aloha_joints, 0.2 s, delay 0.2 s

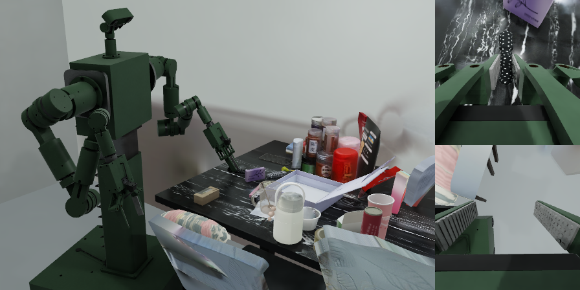R joints 123 -85 73 134 15 -147 -150, 320 -441 101, 31 -1 -95, -2 -100 0, 85. L joints -85 -83 147 -136 26 101 -37, 425 276 24, 57 -8 -82, -15 -99 0, 19. Camera 1033 -1614 854, -32 88 -34, 94 34 0
[-1.490, -1.450, 2.562, -2.367, 0.454, 1.767, -0.652, 0.22, 2.152, -1.484, 1.267, 2.338, 0.270, -2.558, -2.623, 1.00]

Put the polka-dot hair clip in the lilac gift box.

[-1.516, -1.483, 2.564, -2.397, 0.454, 1.831, -0.618, 0.14, 2.152, -1.484, 1.267, 2.338, 0.270, -2.558, -2.623, 1.00]
